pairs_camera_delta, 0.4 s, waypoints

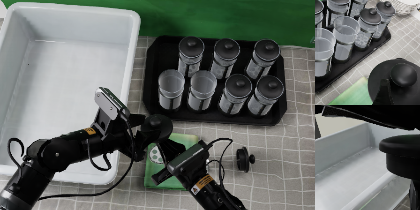R 5 79 832, -62 -66 41, 78 -51 36, 3. L -23 47 772, 75 -17 63, 61 56 -57, 46. Camera 1014, 0 -42 -91

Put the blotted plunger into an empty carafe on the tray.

R: position x=+0 y=+0 z=+1 rotation rx=-0.2 ry=+0.0 rz=+0.0 grip=-3 | L: position x=+18 y=-10 z=+18 rotation rx=+1.0 ry=-0.9 rz=-1.7 grip=+1
